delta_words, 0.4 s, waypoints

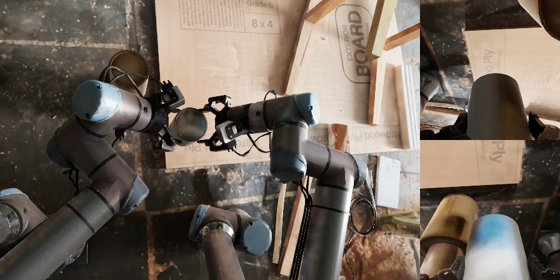R 189 791 157, -64 77 -2, 3 0 -100, 81. L 130 791 156, 64 77 2, -4 1 100, 80. Camera 1118, 27 95 15, 96 -27 0

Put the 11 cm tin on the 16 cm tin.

R left 81 up 145 away 67 tipaway 0 close 40 L left 81 up 148 away 67 tipaway 0 close 40
